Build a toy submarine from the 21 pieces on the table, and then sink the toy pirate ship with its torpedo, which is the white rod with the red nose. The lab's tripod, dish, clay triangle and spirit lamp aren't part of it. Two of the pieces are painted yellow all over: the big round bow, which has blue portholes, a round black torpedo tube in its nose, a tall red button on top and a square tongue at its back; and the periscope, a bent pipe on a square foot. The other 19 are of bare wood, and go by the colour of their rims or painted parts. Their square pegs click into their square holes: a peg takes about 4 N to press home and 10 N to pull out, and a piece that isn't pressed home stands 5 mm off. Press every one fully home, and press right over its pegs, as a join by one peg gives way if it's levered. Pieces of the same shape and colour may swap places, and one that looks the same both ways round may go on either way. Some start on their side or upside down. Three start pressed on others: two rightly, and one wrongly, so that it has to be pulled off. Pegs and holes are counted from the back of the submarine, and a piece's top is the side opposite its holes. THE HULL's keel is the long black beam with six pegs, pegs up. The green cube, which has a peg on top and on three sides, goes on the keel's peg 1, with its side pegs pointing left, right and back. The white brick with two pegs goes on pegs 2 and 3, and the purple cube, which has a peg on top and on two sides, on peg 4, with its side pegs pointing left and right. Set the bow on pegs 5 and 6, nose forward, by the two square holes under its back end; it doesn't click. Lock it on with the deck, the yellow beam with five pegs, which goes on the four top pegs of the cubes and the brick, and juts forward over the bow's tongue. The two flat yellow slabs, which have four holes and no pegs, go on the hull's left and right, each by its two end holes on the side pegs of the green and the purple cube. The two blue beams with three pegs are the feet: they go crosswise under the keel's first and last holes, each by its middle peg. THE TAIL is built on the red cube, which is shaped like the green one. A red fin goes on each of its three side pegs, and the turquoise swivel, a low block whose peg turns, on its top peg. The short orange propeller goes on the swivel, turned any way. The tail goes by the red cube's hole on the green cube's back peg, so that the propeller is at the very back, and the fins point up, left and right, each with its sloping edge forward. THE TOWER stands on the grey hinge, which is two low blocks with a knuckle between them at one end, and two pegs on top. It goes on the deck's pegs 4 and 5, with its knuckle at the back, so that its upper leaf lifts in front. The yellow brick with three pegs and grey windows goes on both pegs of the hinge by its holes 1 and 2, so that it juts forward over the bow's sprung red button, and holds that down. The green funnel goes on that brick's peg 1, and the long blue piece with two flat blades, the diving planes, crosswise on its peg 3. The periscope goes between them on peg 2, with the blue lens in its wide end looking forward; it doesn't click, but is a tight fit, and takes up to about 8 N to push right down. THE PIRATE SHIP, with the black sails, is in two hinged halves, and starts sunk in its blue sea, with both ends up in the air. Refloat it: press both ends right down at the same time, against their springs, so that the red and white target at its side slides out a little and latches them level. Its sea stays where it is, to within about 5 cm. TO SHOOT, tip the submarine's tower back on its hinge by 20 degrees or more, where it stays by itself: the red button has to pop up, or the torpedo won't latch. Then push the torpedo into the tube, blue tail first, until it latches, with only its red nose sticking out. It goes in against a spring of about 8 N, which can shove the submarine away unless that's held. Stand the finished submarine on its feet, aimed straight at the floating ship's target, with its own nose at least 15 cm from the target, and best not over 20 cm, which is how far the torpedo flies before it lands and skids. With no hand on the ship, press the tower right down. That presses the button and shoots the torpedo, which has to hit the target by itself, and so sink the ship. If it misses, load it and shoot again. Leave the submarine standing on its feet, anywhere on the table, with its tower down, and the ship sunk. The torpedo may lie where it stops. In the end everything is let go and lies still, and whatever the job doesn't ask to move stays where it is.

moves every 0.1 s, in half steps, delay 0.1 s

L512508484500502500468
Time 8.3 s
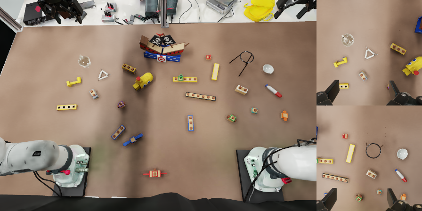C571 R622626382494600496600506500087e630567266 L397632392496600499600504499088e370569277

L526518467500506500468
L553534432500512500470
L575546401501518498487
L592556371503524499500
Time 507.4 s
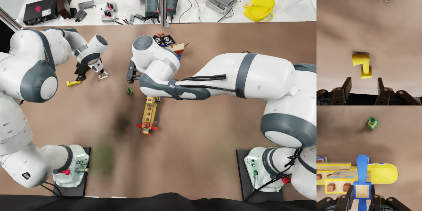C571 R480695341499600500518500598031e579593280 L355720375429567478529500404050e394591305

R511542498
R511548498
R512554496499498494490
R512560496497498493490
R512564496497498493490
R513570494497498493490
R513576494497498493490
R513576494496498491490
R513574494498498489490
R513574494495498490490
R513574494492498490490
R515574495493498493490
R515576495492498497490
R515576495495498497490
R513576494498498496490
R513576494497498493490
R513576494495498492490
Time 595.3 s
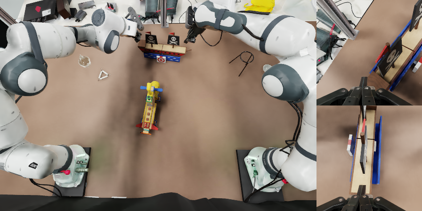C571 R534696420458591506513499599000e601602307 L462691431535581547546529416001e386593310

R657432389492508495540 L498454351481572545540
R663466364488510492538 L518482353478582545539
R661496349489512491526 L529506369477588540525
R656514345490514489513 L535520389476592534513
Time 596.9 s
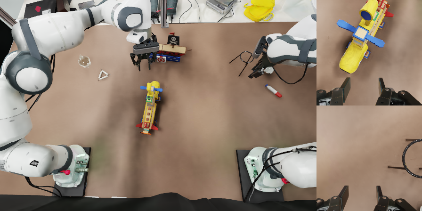C571 R624697358487599499555508583052e632566260 L472691366494589455404483480054e392605317

R657530422502524489500 L562524428456556469500
R660536436503524488500 L559522433462546471500
R658540454503522488500 L551524450471532474500
R654544463502518489500 L541524465478522479500
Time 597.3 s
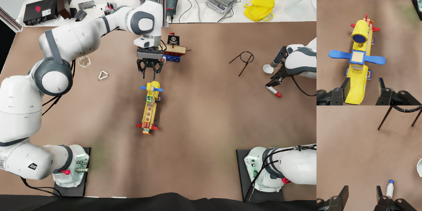C571 R647702348492600499565506576052e636565255 L478695355487580441401489508054e400617319

R640548473502514489500 L531514482486512481500
R633554481501510491500 L523504493491508485500
R610558487500506493500 L518496497493506486500
R591558494500502493500 L519492500494504487500
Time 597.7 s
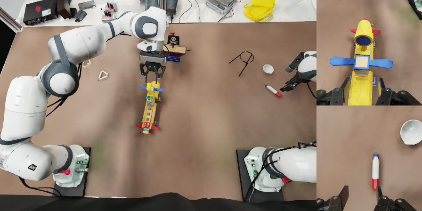C571 R669707343497600500573502568052e639566257 L481699351485576437401494515054e403622320

R556556502 L517492499493504488500
R529554507 L518494497493504488500
R509540508 L515496498495504490500
R502526508 L513500499495502492500
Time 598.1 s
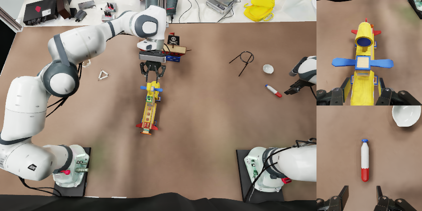C571 R680715341501600499574500567052e639568267 L482697351487576436402497517054e404623320

R499512509 L507502497
R496504510
R496502510
R496502507
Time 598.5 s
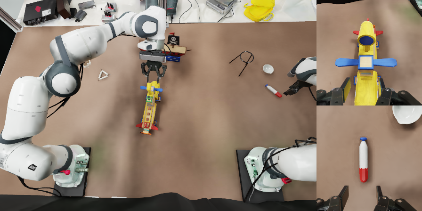C571 R681718341501600499574500567052e639569270 L483698351488575435402500518054e404625320

R497502505 L498496499
hold
hold
R500504496
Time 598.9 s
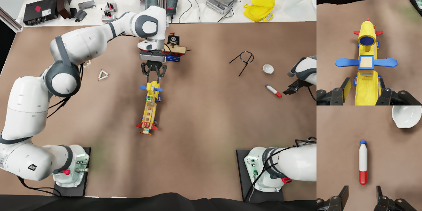C571 R680717342500600500574500568052e639569271 L483698351488575435402500518054e404625320

R500502496
hold
hold
hold
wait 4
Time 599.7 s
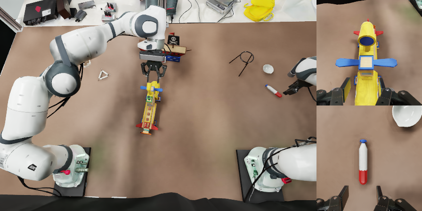C571 R681718342500600500574500568052e639569271 L483698351488575435402500518054e404625320

hold
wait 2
L496512491
L495520482
L495528475
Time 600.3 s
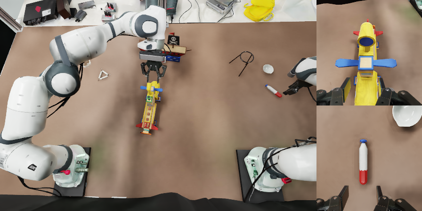C571 R681718342500600500574500568052e639569271 L483698351488575435402500518054e404624320

L497532475
L498528473
L500524474
L503514481
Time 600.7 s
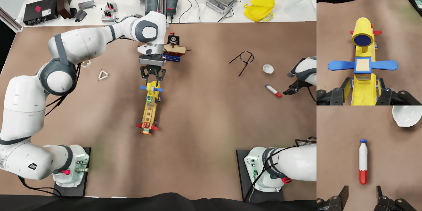C571 R681718342500600500574500568052e639569271 L481702348487575435402499519054e401622321

L506510483
L508510484
L510508485502494497500
L510510485502494497500
